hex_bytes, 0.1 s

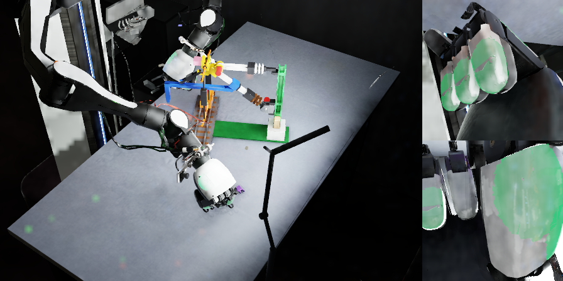R 13 1032 828, 38 88 30, -56 -4 83, 11, tips 34 90 71, 35 54 74, 22 75 8, 38 73 -4, 53 71 -16. L -102 995 1303, -29 76 59, -61 33 -72, 33, tips 26 -103 79, 26 -43 81, 19 -74 16, 36 -73 4, 52 -73 -7. Camera 1044, 0 70 71, 100 0 0

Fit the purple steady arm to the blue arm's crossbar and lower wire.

7BB8557687CA7C288EFFF800800800800800800800800800800800800800800800800800800800800800960800800800800800800800800800800800800800800800
